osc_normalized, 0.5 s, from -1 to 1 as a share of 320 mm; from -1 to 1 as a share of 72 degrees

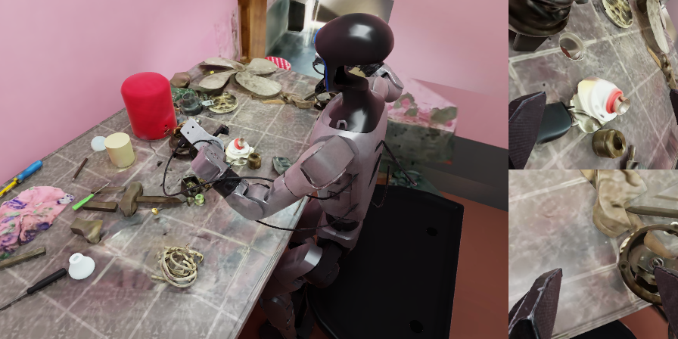R 172 -415 131, 52 -18 -83, -25 -97 6, 63. L 349 15 138, 45 -78 -44, -44 -62 65, 82. Camera -98 658 769, 32 -65 -69, -89 -45 0

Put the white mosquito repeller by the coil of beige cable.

[0.000, 0.000, 0.000, 0.000, 0.000, 0.000, -0.57, -0.071, -0.187, -0.071, 0.320, -0.031, -0.161, -1.00]
